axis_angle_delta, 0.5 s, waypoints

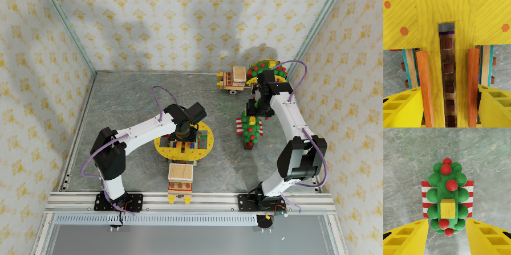R 346 -286 177, 26 -2 -96, -5 -100 1, 44. L 249 30 130, 21 -2 -98, -6 -100 1, 56. Camera -165 3 954, 49 -1 -87, 0 -100 1

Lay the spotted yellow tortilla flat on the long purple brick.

right position: 0.0 0.0 0.1; rotation: 0.66 -0.75 -0.03 0.4; gripper: 4.4
left position: 0.6 0.2 -0.2; rotation: 0.46 -0.87 0.20 2.2; gripper: 1.5
